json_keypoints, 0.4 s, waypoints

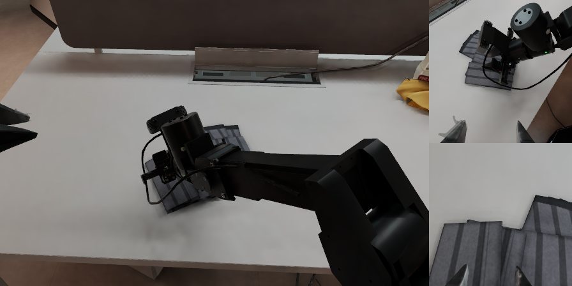R 476 77 62, 71 35 -60, 50 -87 8, 36. L 305 244 288, 51 -67 -54, -79 -61 1, 38. Camera -33 -36 608, 71 5 -70, 7 -100 0
{"right": {"points": [390.0, 34.3, 134.1, 461.7, 101.1, 59.4, 489.5, 52.6, 63.8]}, "left": {"points": [244.3, 324.3, 353.4, 282.2, 226.1, 288.9, 327.9, 261.2, 288.1]}}

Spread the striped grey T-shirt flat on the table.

{"right": {"points": [389.7, 33.1, 108.2, 461.4, 100.1, 33.6, 489.5, 50.7, 38.1]}, "left": {"points": [244.4, 324.3, 353.4, 282.5, 226.4, 288.8, 327.6, 261.0, 288.0]}}
